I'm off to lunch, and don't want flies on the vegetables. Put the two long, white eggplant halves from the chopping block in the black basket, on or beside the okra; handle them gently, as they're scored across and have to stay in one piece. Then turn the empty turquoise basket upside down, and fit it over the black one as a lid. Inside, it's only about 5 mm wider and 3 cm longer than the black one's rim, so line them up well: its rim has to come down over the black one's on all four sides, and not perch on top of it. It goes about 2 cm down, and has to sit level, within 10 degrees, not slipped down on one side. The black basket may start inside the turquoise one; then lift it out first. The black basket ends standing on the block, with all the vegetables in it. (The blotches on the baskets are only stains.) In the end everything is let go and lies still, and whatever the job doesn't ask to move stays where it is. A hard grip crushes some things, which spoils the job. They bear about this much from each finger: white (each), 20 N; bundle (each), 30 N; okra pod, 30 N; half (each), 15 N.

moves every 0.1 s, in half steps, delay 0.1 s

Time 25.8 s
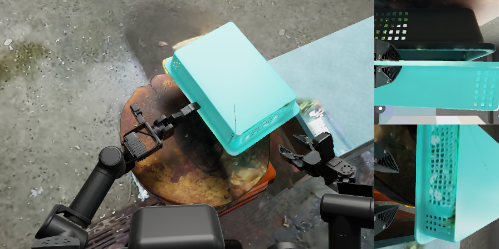C569 R579769339458565564583500555056e589737215 L505771371580506560505400504009e414747261

L488512493
L483514490
L485514490
L488514493501500498493
L491516498503500495493
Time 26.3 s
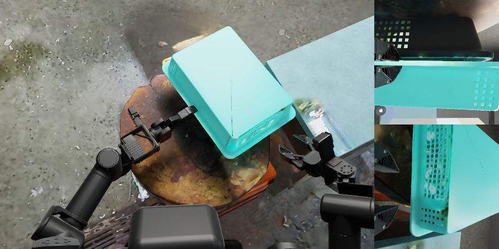C569 R579769339458565564583500555056e589737215 L503773369580506559505400504009e412746261

L492528500503498495493
L498532501503498495493
L502532501503500495493
L501528502503500495493
L501524502
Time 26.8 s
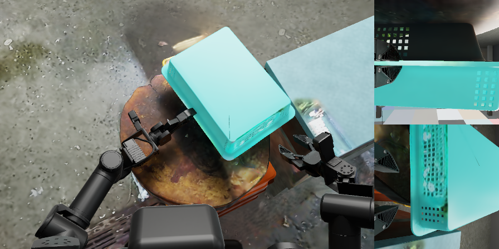C569 R579769339458565564583500555056e589737215 L502779369580499560499400499009e415746262

L501516502
L500508500
hold
hold
L500502500499500498523
L498502501499500498523
